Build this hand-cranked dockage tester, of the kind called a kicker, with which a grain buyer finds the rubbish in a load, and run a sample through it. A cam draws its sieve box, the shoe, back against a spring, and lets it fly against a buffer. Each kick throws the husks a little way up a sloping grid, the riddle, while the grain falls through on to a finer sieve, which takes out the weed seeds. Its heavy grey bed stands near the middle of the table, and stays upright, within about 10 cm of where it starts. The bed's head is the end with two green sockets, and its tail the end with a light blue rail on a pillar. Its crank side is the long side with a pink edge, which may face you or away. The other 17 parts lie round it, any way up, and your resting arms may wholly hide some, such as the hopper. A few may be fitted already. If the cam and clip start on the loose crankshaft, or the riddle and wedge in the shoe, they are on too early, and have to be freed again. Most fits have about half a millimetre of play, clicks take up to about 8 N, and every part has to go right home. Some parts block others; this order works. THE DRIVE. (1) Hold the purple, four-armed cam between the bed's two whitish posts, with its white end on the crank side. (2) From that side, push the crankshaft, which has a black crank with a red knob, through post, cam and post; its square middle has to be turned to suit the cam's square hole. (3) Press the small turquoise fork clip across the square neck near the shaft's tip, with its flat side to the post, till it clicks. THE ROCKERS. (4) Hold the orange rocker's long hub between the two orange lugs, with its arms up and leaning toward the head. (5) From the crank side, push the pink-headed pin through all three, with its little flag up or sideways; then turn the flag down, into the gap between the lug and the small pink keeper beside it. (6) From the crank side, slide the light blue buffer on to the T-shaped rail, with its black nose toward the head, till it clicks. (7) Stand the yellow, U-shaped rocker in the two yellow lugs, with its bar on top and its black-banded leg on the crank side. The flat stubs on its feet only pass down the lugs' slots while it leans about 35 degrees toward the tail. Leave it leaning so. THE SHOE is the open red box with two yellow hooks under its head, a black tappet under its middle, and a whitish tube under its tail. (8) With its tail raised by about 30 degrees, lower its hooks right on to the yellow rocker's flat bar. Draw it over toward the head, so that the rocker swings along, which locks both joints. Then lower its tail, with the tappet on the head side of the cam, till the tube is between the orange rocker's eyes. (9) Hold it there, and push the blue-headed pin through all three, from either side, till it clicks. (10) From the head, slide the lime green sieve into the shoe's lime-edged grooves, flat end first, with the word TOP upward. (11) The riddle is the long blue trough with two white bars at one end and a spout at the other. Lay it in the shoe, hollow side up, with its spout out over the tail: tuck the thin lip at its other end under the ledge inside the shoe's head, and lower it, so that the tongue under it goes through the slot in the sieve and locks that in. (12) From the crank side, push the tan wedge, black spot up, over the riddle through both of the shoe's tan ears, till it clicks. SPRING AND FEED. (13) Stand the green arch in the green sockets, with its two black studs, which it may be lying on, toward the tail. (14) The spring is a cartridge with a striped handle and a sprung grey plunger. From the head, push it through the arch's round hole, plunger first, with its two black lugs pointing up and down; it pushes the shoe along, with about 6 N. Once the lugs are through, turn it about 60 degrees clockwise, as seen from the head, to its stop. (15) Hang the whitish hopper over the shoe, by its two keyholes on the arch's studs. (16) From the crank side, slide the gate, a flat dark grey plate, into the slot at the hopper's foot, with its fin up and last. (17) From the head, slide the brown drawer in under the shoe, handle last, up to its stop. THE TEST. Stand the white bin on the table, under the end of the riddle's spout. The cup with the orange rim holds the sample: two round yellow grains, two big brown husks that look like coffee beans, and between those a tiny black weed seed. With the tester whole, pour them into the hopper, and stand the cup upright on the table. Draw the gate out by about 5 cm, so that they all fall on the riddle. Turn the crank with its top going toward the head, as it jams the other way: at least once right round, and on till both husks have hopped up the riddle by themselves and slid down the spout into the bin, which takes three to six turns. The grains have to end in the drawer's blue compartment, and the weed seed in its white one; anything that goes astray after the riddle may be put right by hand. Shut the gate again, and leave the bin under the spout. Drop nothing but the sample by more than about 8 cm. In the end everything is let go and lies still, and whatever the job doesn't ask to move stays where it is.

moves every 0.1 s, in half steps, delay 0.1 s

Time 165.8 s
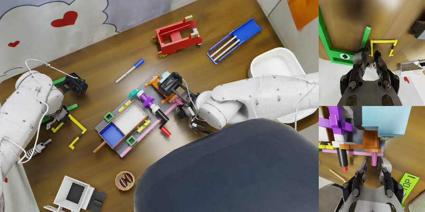C577 R517743307461590519567514573030e614657299 L419746299493600494573501432016e416637239

R505500509477504525500
R505500509477502525500
R506502507477502523500
R505502509477504523500
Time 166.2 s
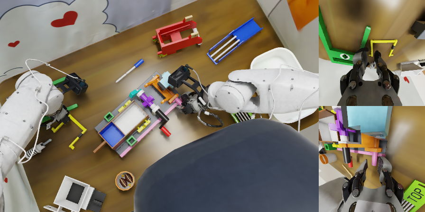C577 R517743307444583502562539568030e622656294 L419746299493600494573501432016e416637239

R506502507475502524500
R506502507475502524500
R505504509476504522500
R504504506476502522500e500522489
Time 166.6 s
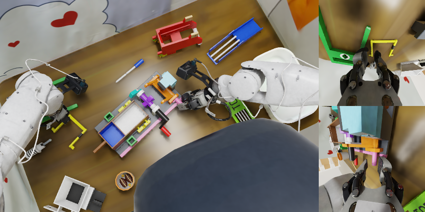C577 R517742307429570488552563558030e624656292 L419746299493600494573501432016e416637239

R504504506477502525500e496526490
R503506503475502524500
R503508503486500512500
R500504504
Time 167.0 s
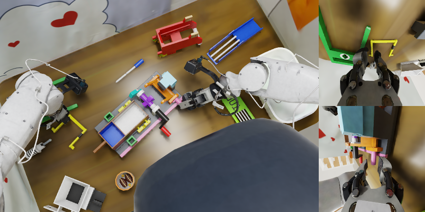C577 R517742307419554478541579546030e623660291 L419746299493600494573501432016e416637239

R497498501500500500470
R497498501500500500470
R497498501500500500484
R498500504500500500487
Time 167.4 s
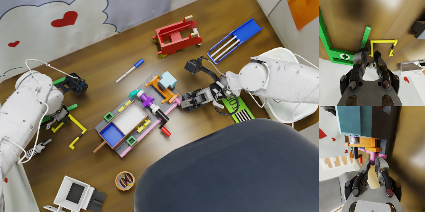C577 R517742307419554478540580545014e623660291 L419746299493600494573501432016e416637239

R498500504500500500487
R499500502500502500487
R498500504511502489490
R498502504522502479490
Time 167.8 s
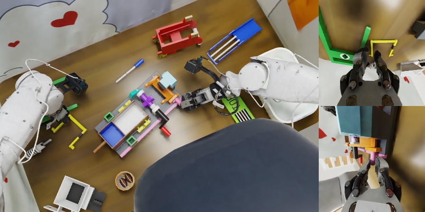C577 R517742307419554477540580545014e623661291 L419746299493600494573501432016e416637239

R498500504526500474490
R498500504526500474490
R500500504526500474490
R500500504526500474490
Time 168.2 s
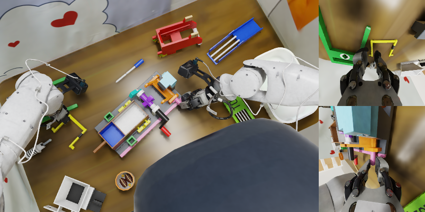C577 R517743307430570488553563557014e625657291 L419746299493600494573501432016e416637239

R498500504526500474490
R500500504526500474490
R500500504527500477490e484512508
R500500504527500477490e476516510
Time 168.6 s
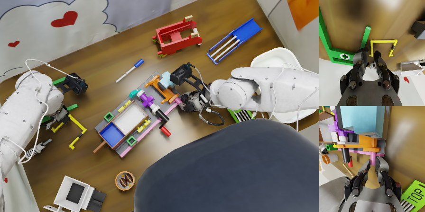C577 R518743308447585504564537568014e622657294 L419746299493600494573501432016e416637239

R498500504526502474490
R498500504526500474490
R500500504525500476490
R501500503526500474490
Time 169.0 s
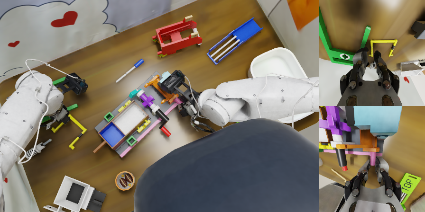C577 R518743308464591521569511572014e616660297 L419746299493600494573501432016e416637239

R501500503515500485490
hold
hold
hold
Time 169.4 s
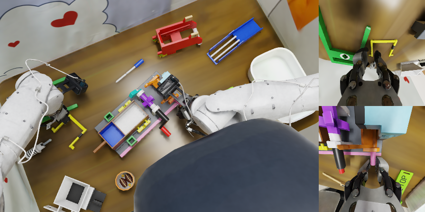C577 R518743308472591529569498572014e610660300 L419746299493600494573501432016e416637239

hold
hold
R501500503500500500516
R501500503500500500516
R501500503500500500512
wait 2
